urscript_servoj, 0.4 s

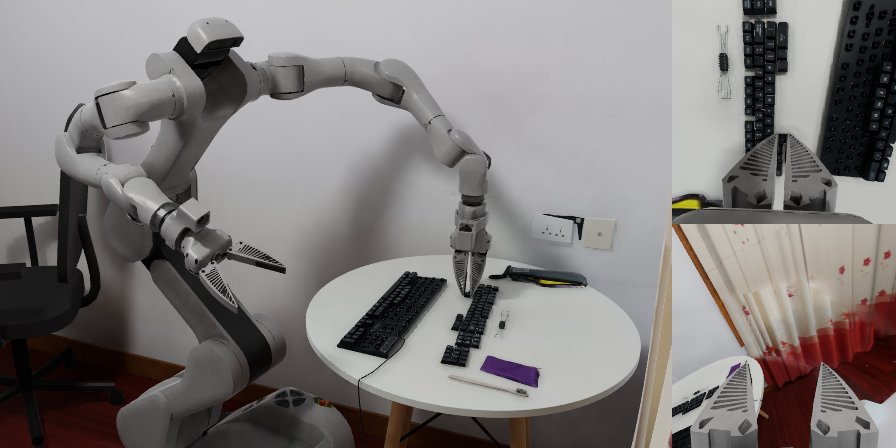R joints -123 16 13 -168 20 -29 10, 357 -273 244, 94 -2 -35, -12 -95 -28, 119. L joints -41 61 120 -89 -25 37 -53, 508 381 22, 1 1 -100, -97 -25 -1, 13. Base. Camera 1195 -1260 842, -52 78 -34, 83 56 0
servoj([-2.1439, 0.2722, 0.2189, -2.9390, 0.3544, -0.5005, 0.1722]) # right
rq_move(2) # right
servoj([-0.7115, 1.0581, 2.0860, -1.5605, -0.4286, 0.6384, -0.9188]) # left
rq_move(226) # left
set_base([0.000, 0.000, 0.0000])

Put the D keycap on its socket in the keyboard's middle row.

servoj([-0.7110, 1.0533, 2.0860, -1.5565, -0.4339, 0.6425, -0.9239]) # left
rq_move(243) # left
set_base([0.000, 0.000, -0.0001])
